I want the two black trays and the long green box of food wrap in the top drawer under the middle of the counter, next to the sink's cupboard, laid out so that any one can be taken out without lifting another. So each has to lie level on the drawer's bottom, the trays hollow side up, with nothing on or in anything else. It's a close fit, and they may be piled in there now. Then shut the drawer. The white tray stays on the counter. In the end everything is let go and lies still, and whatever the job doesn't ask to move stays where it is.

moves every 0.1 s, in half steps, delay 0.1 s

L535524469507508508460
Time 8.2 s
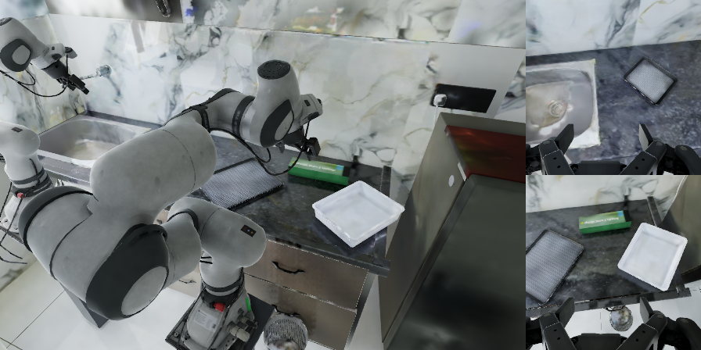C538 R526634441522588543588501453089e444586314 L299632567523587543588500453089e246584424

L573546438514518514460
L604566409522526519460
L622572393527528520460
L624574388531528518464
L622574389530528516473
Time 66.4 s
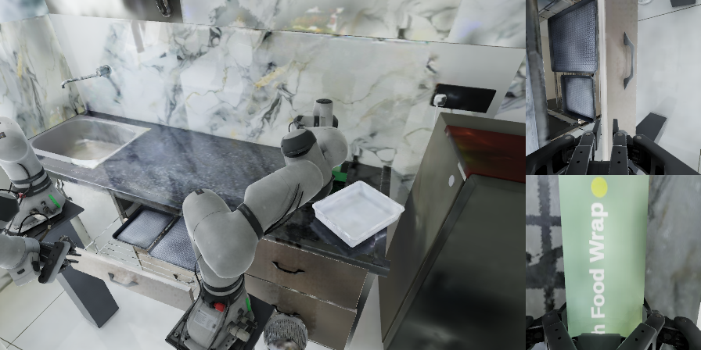C538 R563715544503600507531492595086e533628423 L337719412520582554470557424020e227607418

R424386413
R428420401
R431448398497502503490
R447464424e528450423
R448466432
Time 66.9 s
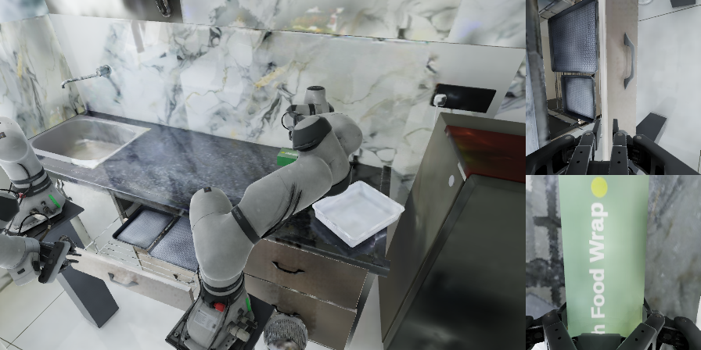C538 R552702531503600505531494595086e539613410 L337719412520582554470557424020e227607418

R446462437503504503490
R443456434
R456456453
R455454451506502500490
R455452449506502500490
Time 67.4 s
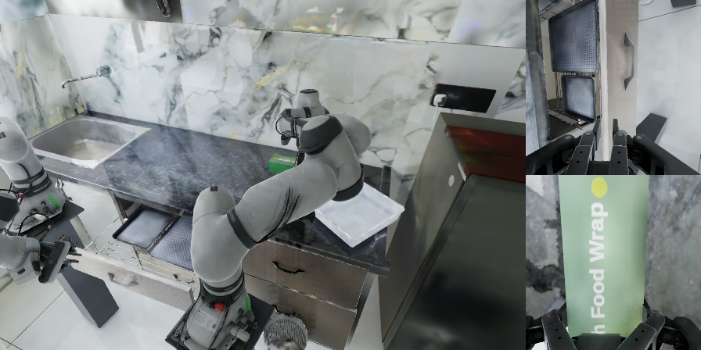C538 R543701517502600502532498595086e542607398 L337719412520582554470557424020e227607418

R446450444507502502490
R456452459507502502490
R457452454507502502490
R454452451507504502490
R447450445507504502490
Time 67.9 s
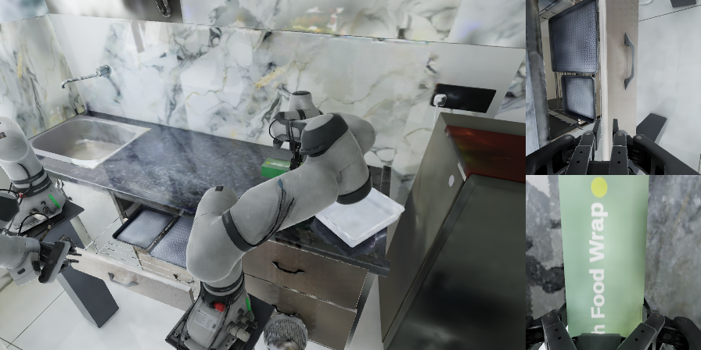C538 R534698503502600500532500595086e542601387 L337719412520582554470557424020e227607418

R457452461509502501490
R458452458509502501490
R456450457509502501490
R449448451508504503490
R461450466509504501490
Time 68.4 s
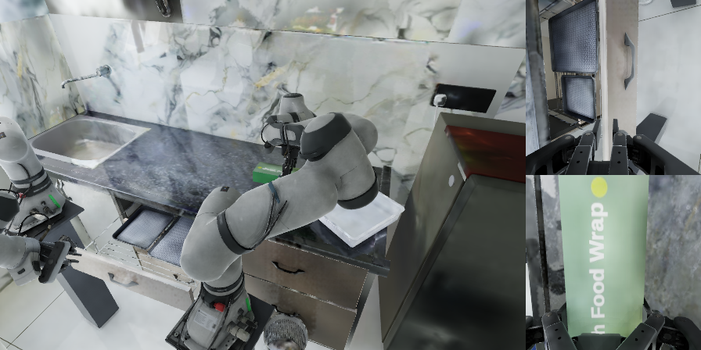C538 R525695490501600498533501595086e541596377 L337719412520582554470557424020e227607418

R460450464509504501490
R457450461509502501490e486478437
R450448453510502503490
R459452466510502503490
R460450464509504501490
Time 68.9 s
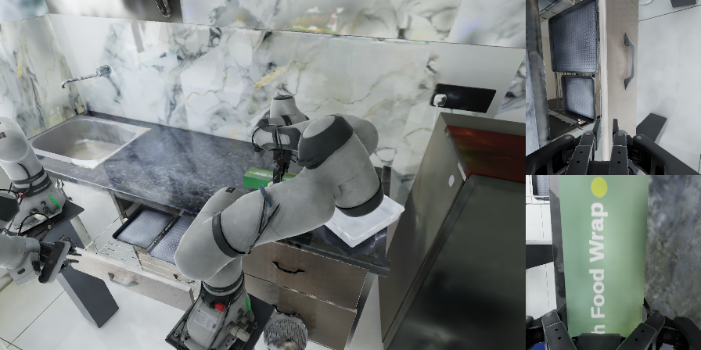C538 R516692478501600498533502594086e539592367 L337719412520582554470557424020e227607418

R457450461507504502490
R450446455507504502490
R462450468507502502490
R461450466507502502490
R456450463507504502490
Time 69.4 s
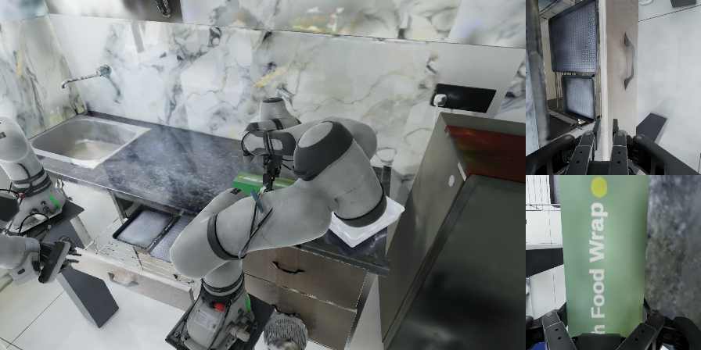C538 R507690467501600497533502594086e537590358 L337719412520582554470557424020e227607418

R447446456507504502490
R456448470507504502490
R451448472508504503490
R445448474508504505490
R433444470508502505490
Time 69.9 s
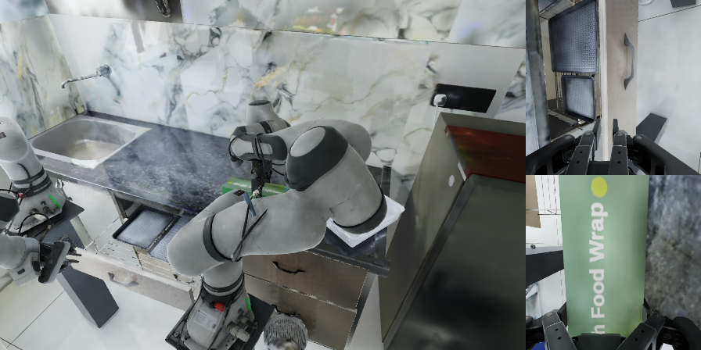C538 R497688457502600495534504594086e534588351 L337719412520582554471557424020e227607418

R446446482508502505490e502522454
R442446484510502505490e503522458
R437446486510504505490
R426444481510504505490
R441448491512502504490
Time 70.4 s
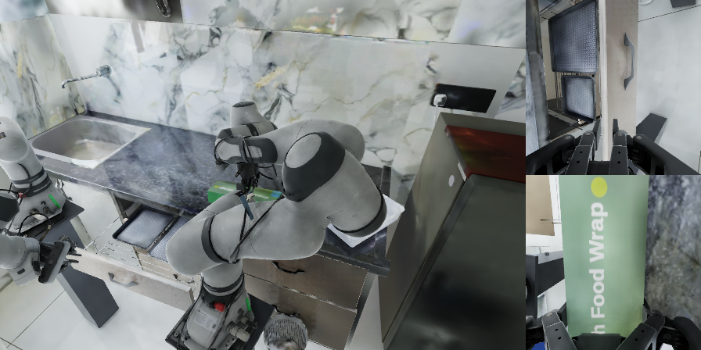C538 R484686448502600494534505594086e532588347 L337719412520582554471557423020e227607418

R438448494513502506490
R432448496513502506490
R419446495511504506490
R433446504511502506490
R424448510511502506490
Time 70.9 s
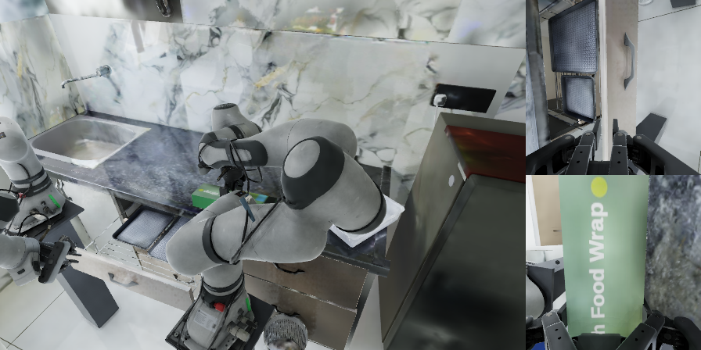C538 R473685443502600494535505594086e532588347 L337719412520582554471557423020e227607418

R419448512511502506490
R406446511513502506490
R421448517513500506490
R415450518513500506490
R411452519511502506490
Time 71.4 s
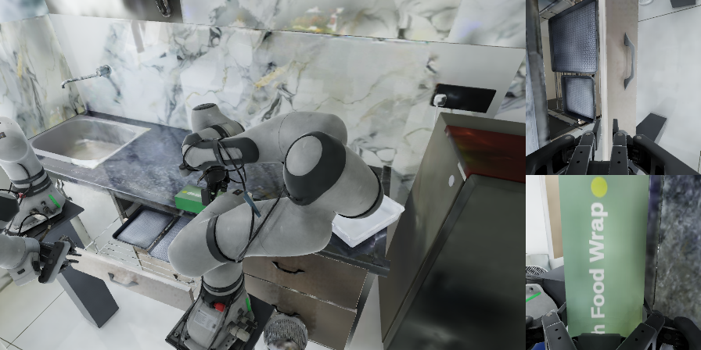C538 R459683438503600494534505594086e533586354 L337719412520582554471557423020e227607418

R399452517511502506490
R416456521510502505490
R414460522510502505490
R409464524510502505490
R397464522510502505490
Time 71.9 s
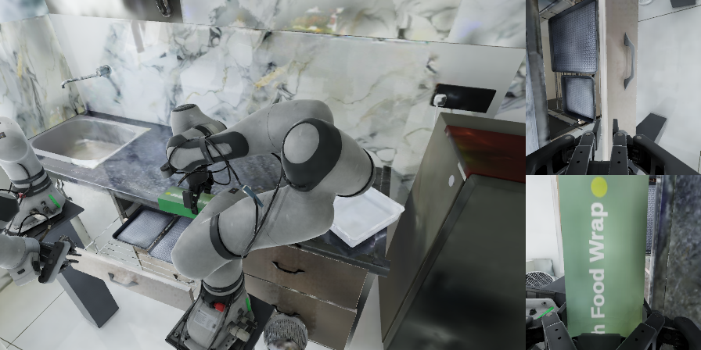C538 R445683435502600494535505594086e531582363 L337719412520582554471557423020e227607418

R412464527510500505490
R408468529510500505490
R403474533510500505490
R393478533510502505490
R408476533510500505490
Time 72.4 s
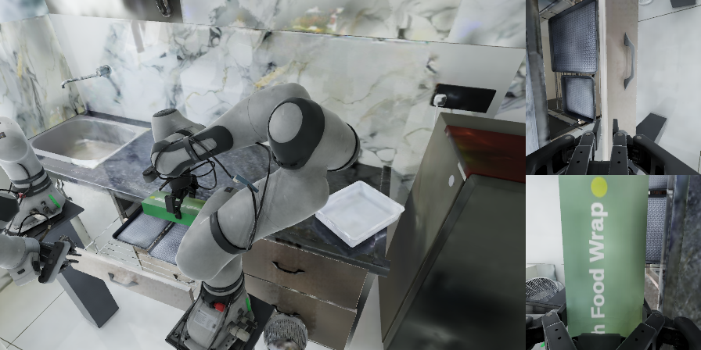C538 R433685432502600495535504594086e525576372 L337719412520582554471557423020e227607418

R407486536510500505490
R403494537508500505490
R394504536509500507490
R407498538508500505490
R409508541508500505490
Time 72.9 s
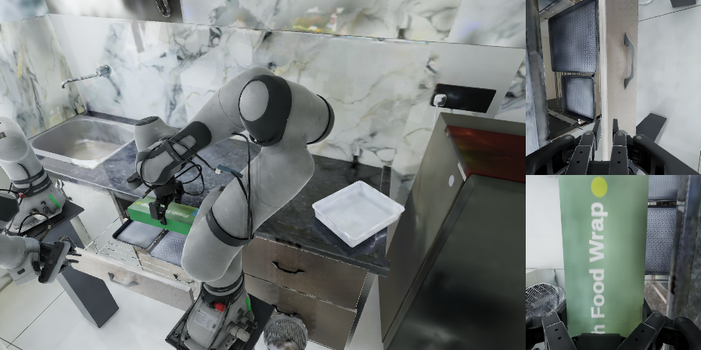C538 R419691430502600496535503594086e510567382 L337719412520582554471557424020e227607418

R407516542508500505490
R399526543507500508490
R411514543508500505490
R410520545508498505490
R406526545511498506490
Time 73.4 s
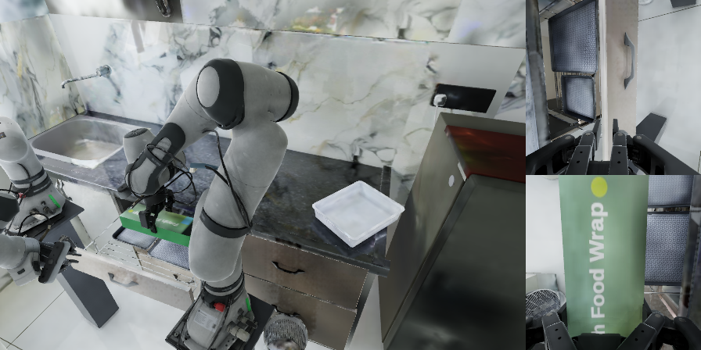C538 R410700430503600495537504593086e490561388 L337719412520582554471557424020e227607418

R397536544509496507490
R410524543511494506490
R411530547512490504490
R408536546513490506490
R403548544511488506490
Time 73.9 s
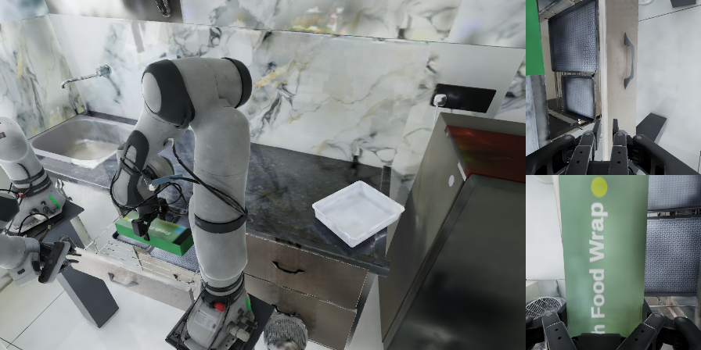C538 R403710430502600493540505591086e467559388 L337719412520582554471557424020e227607418

R413536546515488505490e305534406
R415552541514486503490e316552427
R417568530511484502490
R421576522508484503490
R422558519504486505490
